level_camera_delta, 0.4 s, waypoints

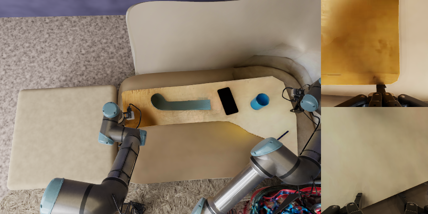R 803 1326 407, -2 100 -9, 24 9 97, 62. L -223 1326 292, 2 100 -1, 15 -2 -99, 1. Camera 1340, 0 96 29, 100 0 0

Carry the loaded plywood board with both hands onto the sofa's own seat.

R507468501501501500525 L494468499501500500539
